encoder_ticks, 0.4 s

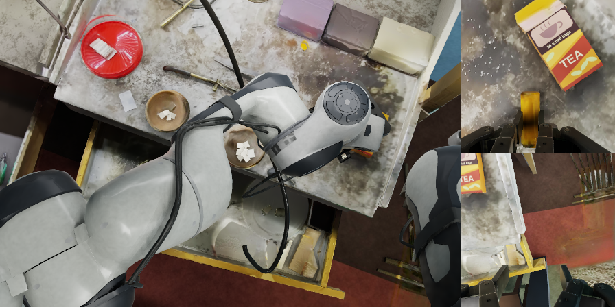R joints -7 11 -6 -123 1 125 -5, 514 -415 151, -13 2 -99, -14 -99 0, 66. L joints -43 62 5 -63 -5 134 2, 628 -214 16, 13 -10 -99, -64 -77 -1, 21. Camera 314 -98 968, 21 8 -97, 35 -94 0
1971,2176,1984,653,2056,3474,1993,66,1561,2752,2102,1333,1994,3569,2070,21

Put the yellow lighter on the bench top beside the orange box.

1971,2176,1984,653,2056,3474,1993,66,1566,2751,2095,1329,1992,3572,2073,44
